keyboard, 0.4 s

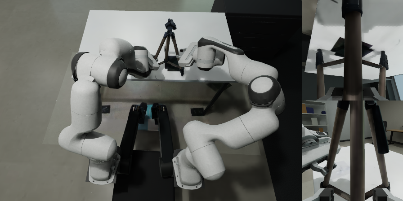R 196 895 812, -80 37 48, 51 -1 86, 43. L 35 955 819, 74 52 43, -50 -1 87, 19. Camera 1116, 1 89 46, 100 -1 0

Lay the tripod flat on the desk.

R> a11 f5 w7 x4 L> x19
